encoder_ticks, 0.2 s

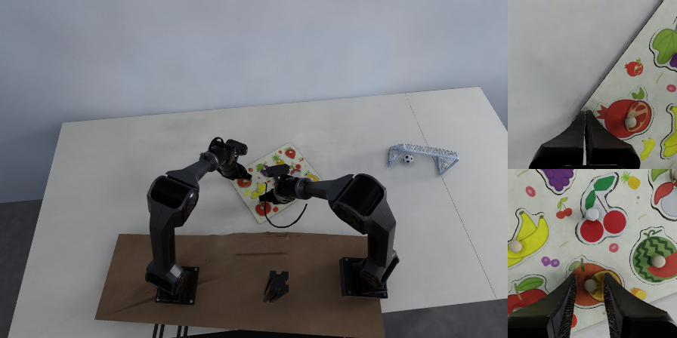R joints 46 112 -55 -24 25 58, 278 -59 18, 27 5 -96, 16 -99 0, 26. L joints -19 117 -74 0 44 0, 366 114 18, 12 -5 -99, -44 -90 -1, 0. Camera -98 40 976, 46 -1 -89, -3 -100 -1
2573,3324,1418,1771,2327,2706,26,1837,3375,1203,2049,2554,2047,0

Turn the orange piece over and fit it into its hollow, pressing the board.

2573,3304,1414,1789,2348,2687,26,1838,3371,1202,2045,2576,2050,0
